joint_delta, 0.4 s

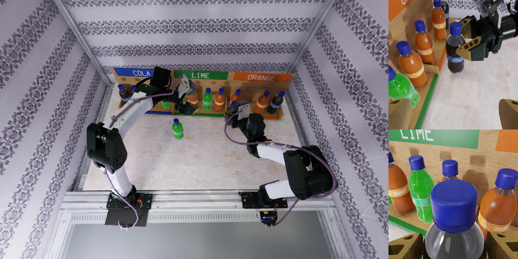R joints 15 84 28 45 -6 -1, 397 -183 156, 92 35 -20, 35 -94 0, 54. L joints -21 105 94 -33 52 37, 382 1 243, 10 -89 -45, -99 -12 3, 76. Camera -104 1 848, 49 1 -87, 0 -100 -1

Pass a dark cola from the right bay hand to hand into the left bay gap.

R513542573520282463459 L501498500503507500501
